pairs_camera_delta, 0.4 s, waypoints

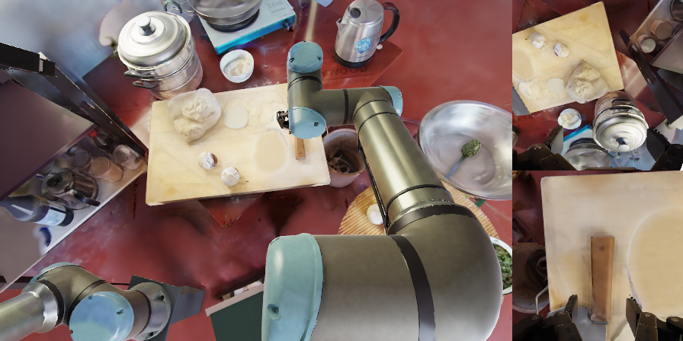R 138 -130 859, 11 35 93, -99 6 9, 55. L -379 -174 454, 19 -11 98, -97 -17 17, 87. Camera 852, -12 -37 -92

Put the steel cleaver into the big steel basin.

R: position x=+4 y=+13 z=+38 rotation rx=+0.0 ry=+0.1 rz=+0.0 | L: position x=+0 y=+0 z=+0 grip=+1
